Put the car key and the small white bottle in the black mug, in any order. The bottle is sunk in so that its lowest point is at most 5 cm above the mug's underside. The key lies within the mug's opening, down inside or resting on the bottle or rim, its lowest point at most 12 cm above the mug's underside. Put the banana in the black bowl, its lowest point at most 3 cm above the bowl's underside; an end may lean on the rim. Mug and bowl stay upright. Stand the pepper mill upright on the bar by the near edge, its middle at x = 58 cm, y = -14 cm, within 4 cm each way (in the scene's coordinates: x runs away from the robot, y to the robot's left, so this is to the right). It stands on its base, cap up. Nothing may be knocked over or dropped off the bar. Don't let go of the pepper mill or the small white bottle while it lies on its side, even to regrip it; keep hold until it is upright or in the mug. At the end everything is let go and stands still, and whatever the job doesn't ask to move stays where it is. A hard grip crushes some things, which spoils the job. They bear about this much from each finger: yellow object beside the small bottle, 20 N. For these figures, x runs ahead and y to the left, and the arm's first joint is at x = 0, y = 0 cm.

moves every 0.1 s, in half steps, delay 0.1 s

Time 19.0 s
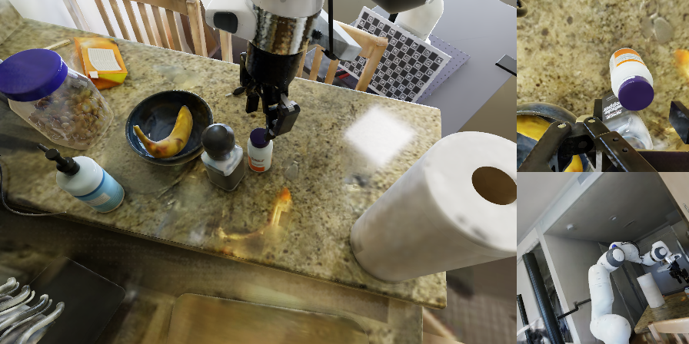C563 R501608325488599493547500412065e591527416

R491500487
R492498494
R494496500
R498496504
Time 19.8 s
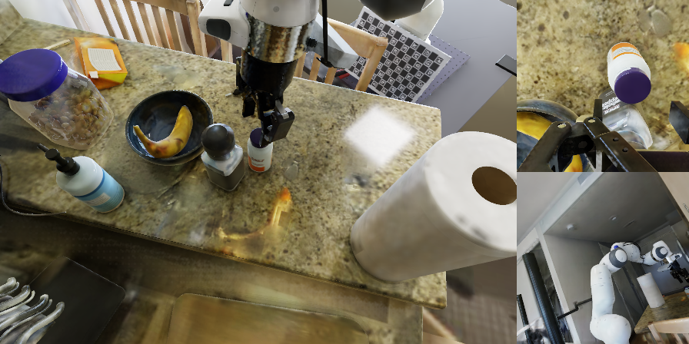C563 R500608323488599494545501411065e589528414

R504500504
R504500504
R502500504
R504500504
R504500504
R504500504
R504500504
R504500502
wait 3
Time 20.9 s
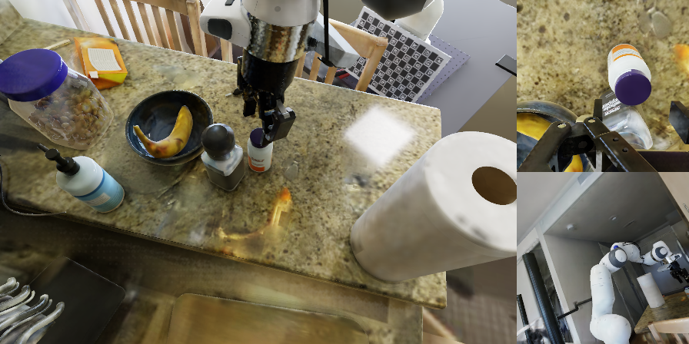C563 R500608323488599495545501411065e590528414

hold
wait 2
R500518498
R502536496
R502546494
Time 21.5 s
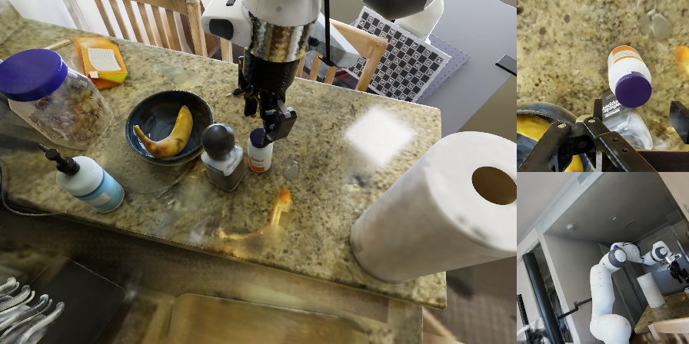C563 R501610323488599495545501411065e590528414

R500550494
R496542494
R492532492
R490520491
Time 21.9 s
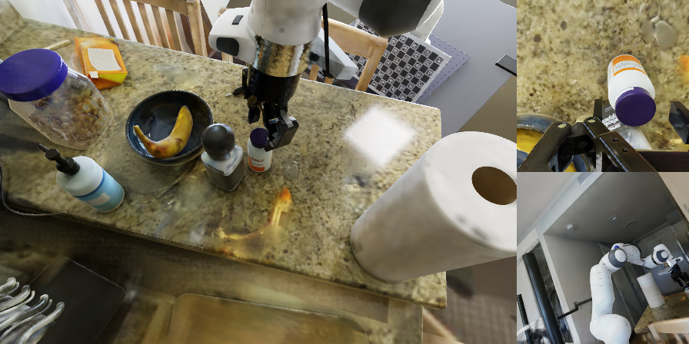C563 R502616324488599495546501411065e590528414

R489512489
R489508489
R489508489
R489508489498502502460
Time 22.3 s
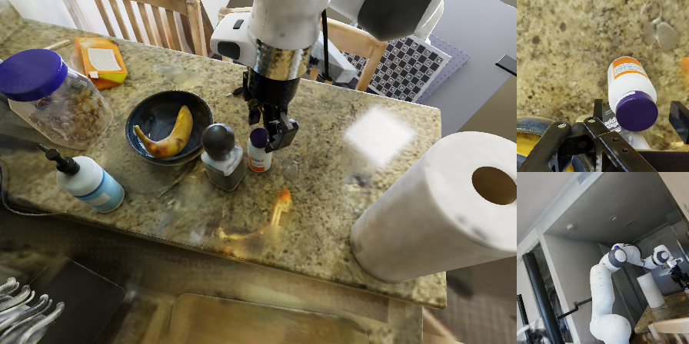C563 R502616324488599495546501411065e590528414

R489508489498502502460
R490508491498502502460
R492506494498502502460
R494502496500502500460
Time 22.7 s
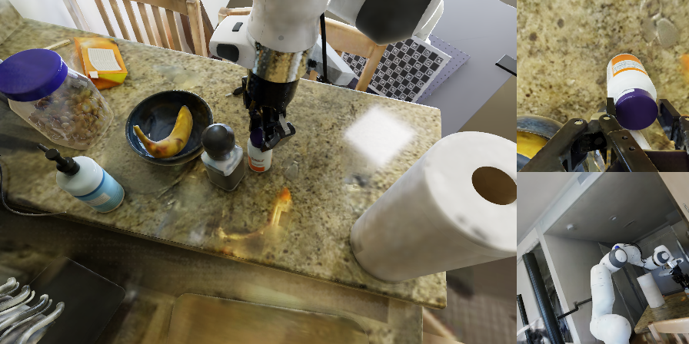C563 R501617323487599494546500411038e590529414

R498500498500500500461
R498500498500500500461
R498500498500500500461
hold
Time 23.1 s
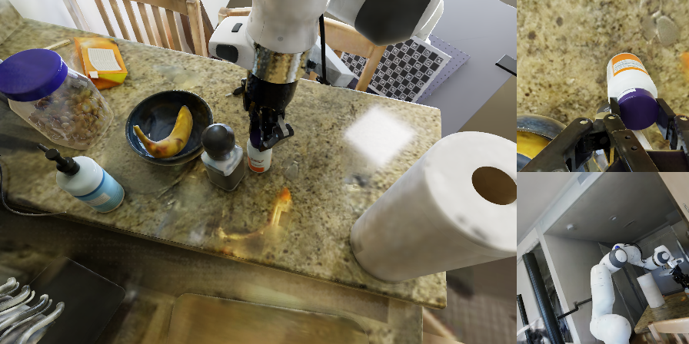C563 R501617323487599494545500411038e590529414

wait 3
R500480502
R500460506
R500432528
R505408552
R511392585
